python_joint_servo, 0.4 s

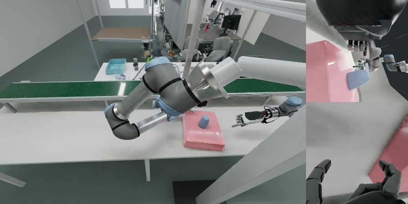R joints 18 -112 132 -165 -104 213, 212 -230 -86, 23 29 -93, -18 95 25, 98, tips 21 77 195, 20 188 193, 5 133 125, -17 130 124, -39 129 119. L joints -34 -96 -108 -23 114 32, 330 121 27, -83 -55 -7, 55 -83 0, 78, tips -28 81 200, -29 173 197, -13 128 130, 9 128 128, 31 129 121. Camera -387 545 807, 72 -5 -69, -7 -100 0
right.servo_j([0.315, -1.960, 2.298, -2.875, -1.821, 3.724])
right.gripper.move(0.098)
right.move_thumb(0.021, 0.077, 0.195)
right.move_index(0.020, 0.188, 0.193)
right.move_middle(0.005, 0.133, 0.125)
right.move_ring(-0.017, 0.130, 0.124)
right.move_little(-0.039, 0.129, 0.119)
left.servo_j([-0.597, -1.681, -1.887, -0.398, 1.985, 0.565])
left.gripper.move(0.078)
left.move_thumb(-0.028, 0.081, 0.200)
left.move_index(-0.029, 0.173, 0.197)
left.move_middle(-0.013, 0.128, 0.130)
left.move_ring(0.009, 0.128, 0.128)
left.move_little(0.031, 0.129, 0.121)

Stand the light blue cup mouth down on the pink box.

right.gripper.move(0.099)
left.servo_j([-0.603, -1.681, -1.887, -0.400, 1.990, 0.559])
left.gripper.move(0.088)
left.move_index(-0.029, 0.172, 0.197)
